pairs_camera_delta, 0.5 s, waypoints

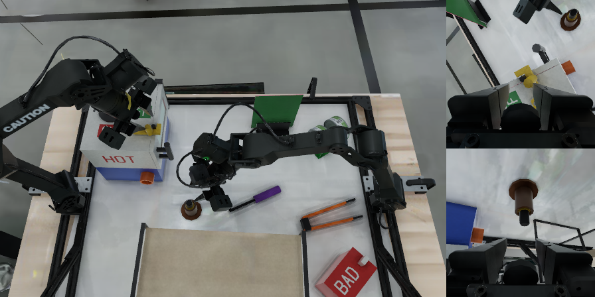R -76 119 952, -62 55 56, 36 83 -42, 39. L -191 -69 865, 35 24 91, -50 87 -3, 29. Camera 1034, -1 -43 -90

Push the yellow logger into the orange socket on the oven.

R: position x=-19 y=+36 z=+38 rotation rx=+1.8 ry=-0.6 rz=-5.7 grip=+1 | L: position x=+0 y=+0 z=+0 rotation rx=-0.1 ry=-0.1 rz=+0.0 grip=-1
